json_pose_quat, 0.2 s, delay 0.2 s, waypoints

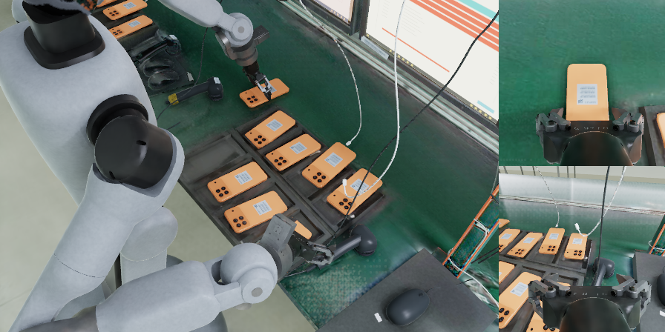R 302 -337 177, 79 21 -58, 27 -96 1, 102. L 596 262 11, 34 -2 -94, -4 -100 1, 88. Camera -135 -705 1063, 37 53 -77, 82 -57 0
{"right": {"position": [0.302, -0.337, 0.177], "rotation": [0.058, -0.880, -0.120, -0.455], "gripper": 0.102}, "left": {"position": [0.596, 0.262, 0.011], "rotation": [0.007, 0.985, -0.020, 0.172], "gripper": 0.088}}

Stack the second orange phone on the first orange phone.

{"left": {"position": [0.594, 0.262, 0.021], "rotation": [0.008, 0.985, -0.019, 0.171], "gripper": 0.094}}
